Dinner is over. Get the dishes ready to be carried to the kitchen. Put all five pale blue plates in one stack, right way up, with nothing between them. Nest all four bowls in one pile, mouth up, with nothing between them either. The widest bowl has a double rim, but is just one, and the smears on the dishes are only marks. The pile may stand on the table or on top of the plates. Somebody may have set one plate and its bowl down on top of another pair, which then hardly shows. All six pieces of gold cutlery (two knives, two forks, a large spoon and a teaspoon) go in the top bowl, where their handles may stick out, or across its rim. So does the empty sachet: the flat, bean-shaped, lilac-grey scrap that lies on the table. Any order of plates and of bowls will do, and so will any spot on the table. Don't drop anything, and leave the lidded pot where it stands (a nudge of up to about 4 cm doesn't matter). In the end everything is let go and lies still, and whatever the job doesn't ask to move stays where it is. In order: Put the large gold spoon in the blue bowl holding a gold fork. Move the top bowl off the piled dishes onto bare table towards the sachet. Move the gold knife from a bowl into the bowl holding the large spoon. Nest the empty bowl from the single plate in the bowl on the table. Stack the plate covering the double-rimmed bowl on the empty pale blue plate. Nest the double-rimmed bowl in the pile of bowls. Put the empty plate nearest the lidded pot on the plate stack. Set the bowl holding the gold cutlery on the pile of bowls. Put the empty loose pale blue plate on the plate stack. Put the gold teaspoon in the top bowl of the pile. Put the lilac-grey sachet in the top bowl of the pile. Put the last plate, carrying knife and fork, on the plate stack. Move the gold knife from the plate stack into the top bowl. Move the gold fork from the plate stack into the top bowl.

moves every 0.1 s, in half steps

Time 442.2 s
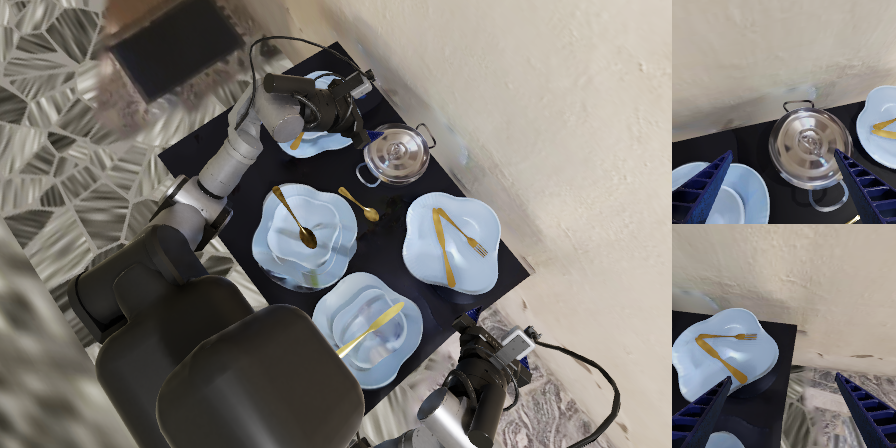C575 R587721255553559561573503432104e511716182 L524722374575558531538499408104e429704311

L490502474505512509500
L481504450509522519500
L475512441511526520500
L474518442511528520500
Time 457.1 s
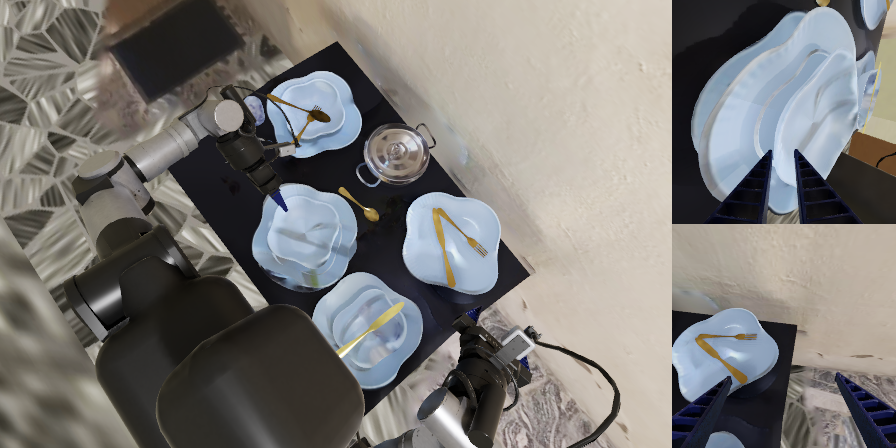C575 R587721255553559561573503432104e511716182 L469758325549571450547430447018e398687315

L504504496497500500476
L500502500500500500489
L499500499500500500495
L499500499500500500495
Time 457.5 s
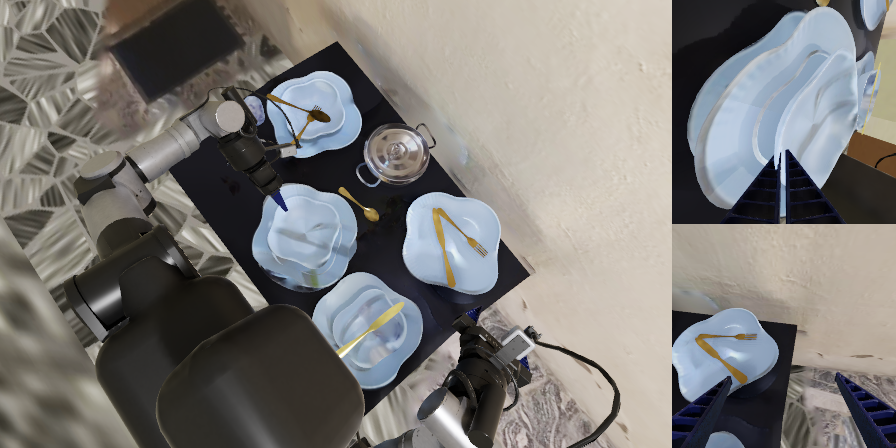C575 R587721255553559561573503432104e511716182 L470758325549571449547429447007e398688315

L500500500500500500495
L500486500
L500472500
L499446501
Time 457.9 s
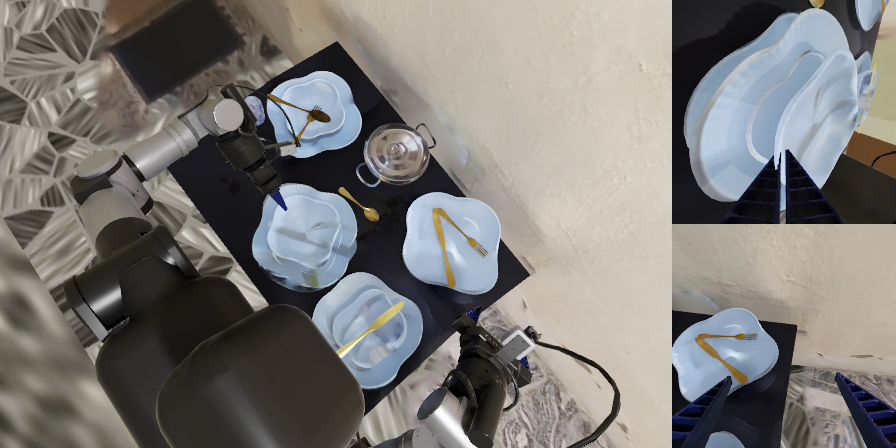C575 R587721255553559561573503432104e511716182 L470754325549571449547429447007e397686316

L499430501
L501456501
L500488500
hold
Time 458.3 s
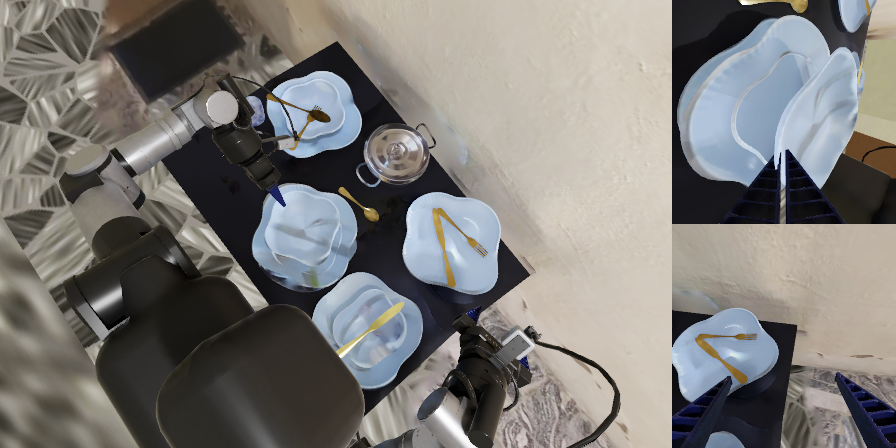C575 R587721255553559561573503432104e511716182 L470747325549571449547429447007e394683316

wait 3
L477494513500490500495
L452490525500478500495
L439496532501474501495
L439500532501474501495
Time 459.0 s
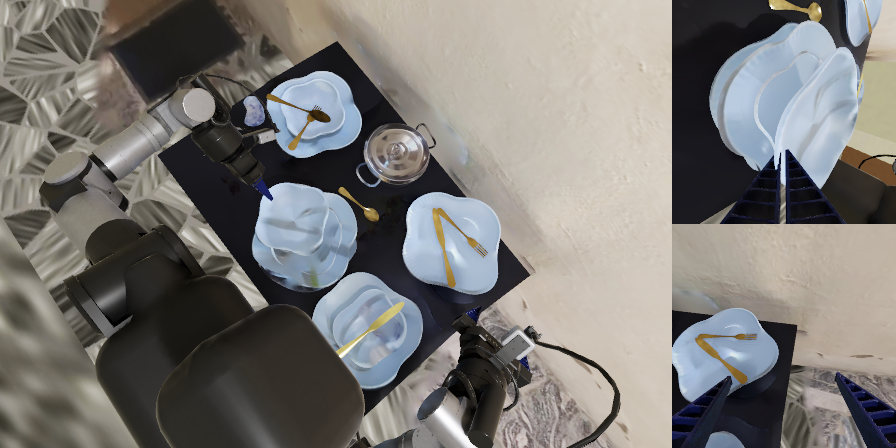C575 R587721255553559561573503432104e511716182 L460746329556571457554430454007e387680311

L439504532501472499495
L439506532501472499495
L438506530500472500495
L439504532500470500495
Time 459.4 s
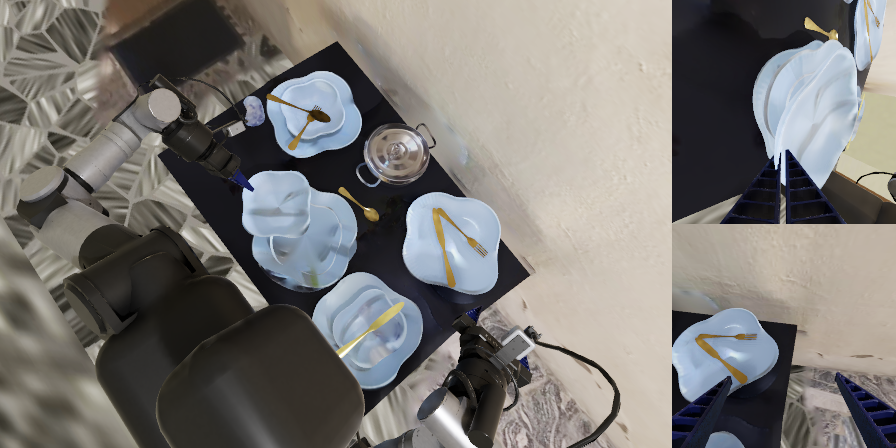C575 R587721255553559561573503432104e511716182 L448747335563571469562430465007e380678304

L439506532500470500495
L439504532500470500495
L439504532500470500495
L439506532500470500495
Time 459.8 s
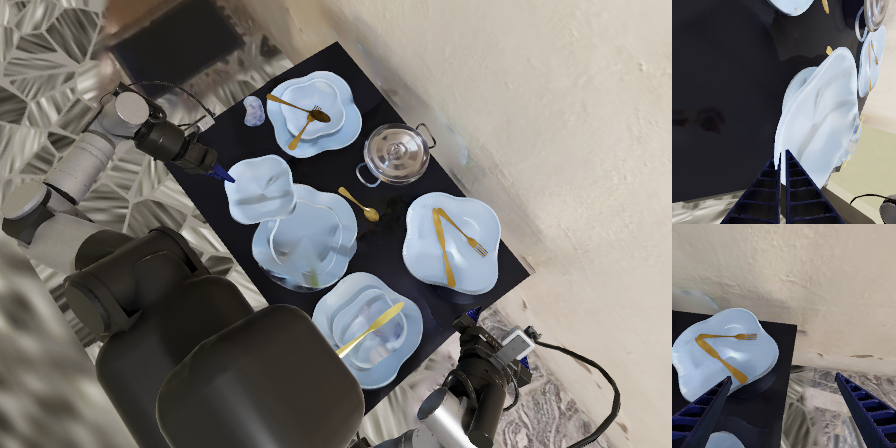C575 R587721255553559561573503432104e511716182 L436748342568571483568430479007e375677297

L438506533501468501495
L438506533501468501495
L439512532500468500495e494512470
L442518532501468499495e500518473
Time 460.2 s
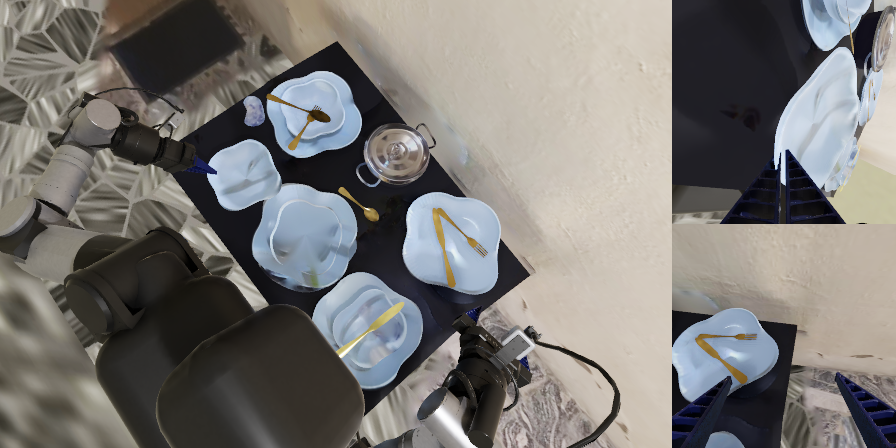C575 R587721255553559561573503432104e511716182 L423750348570571499571430495007e373678291

L445526529501468499495
L446532531500470500495
L452532525500474500495
L465528524501478499495
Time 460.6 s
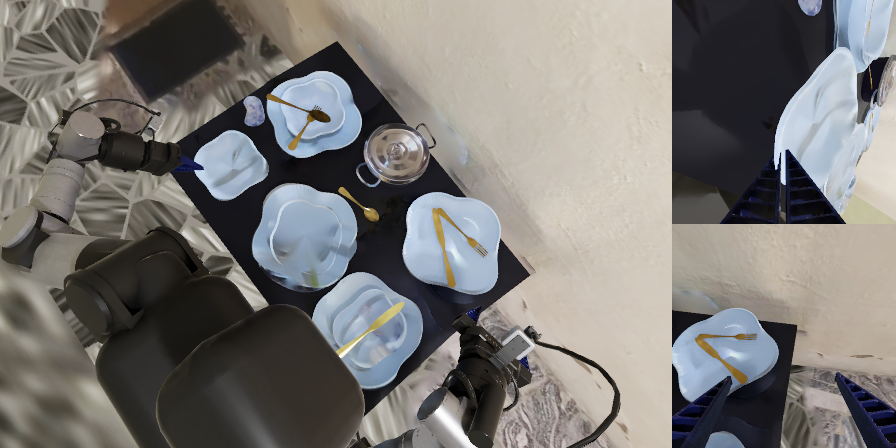C575 R587721255553559561573503432104e511716182 L413757353569571513571430509007e374681288

L471522519501482499495
L484512512500490500495
L488510511500492500495
L488512511501490499495
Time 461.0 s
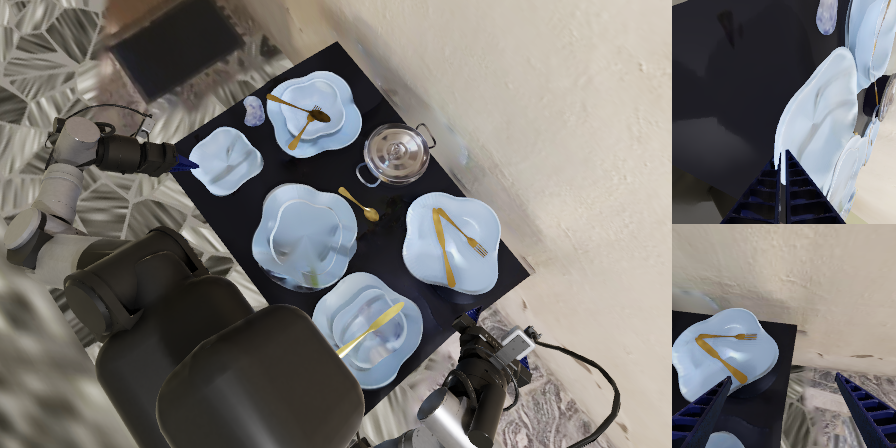C575 R587721255553559561573503432104e511716182 L409760356568571519570430514006e375683288

L487514509501490499495
L490510510500492500495
L491508511500494500495
L490508510500494500495
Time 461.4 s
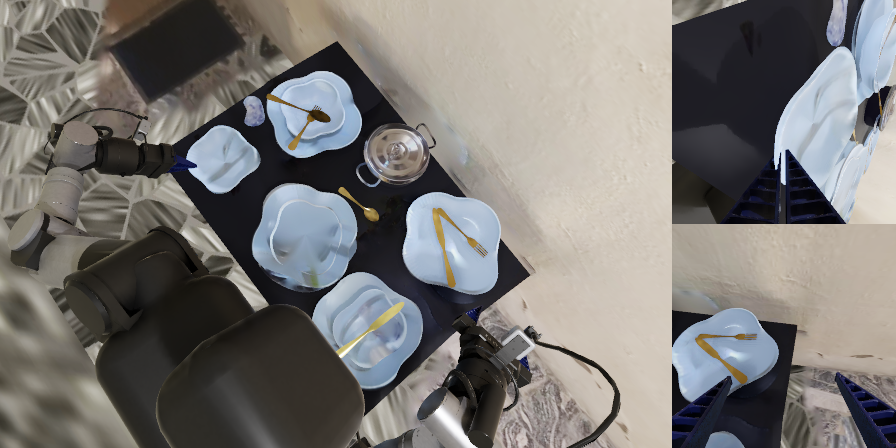C575 R587721255553559561573503432104e511716182 L407762357567571522569430518006e376684288

L490510507500494500495
L493508507501494499495
L496504504
L498500504
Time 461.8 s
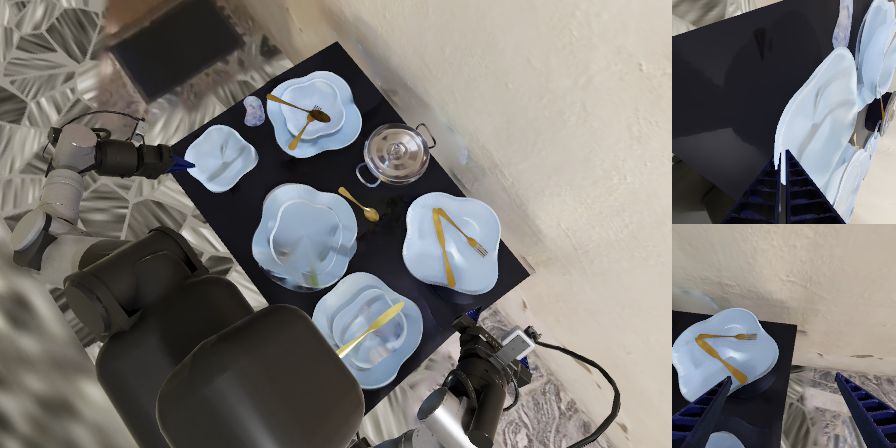C575 R587721255553559561573503432104e511716182 L405764358566571524568430520006e376685288

L501500504
hold
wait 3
L500510500
L500520500
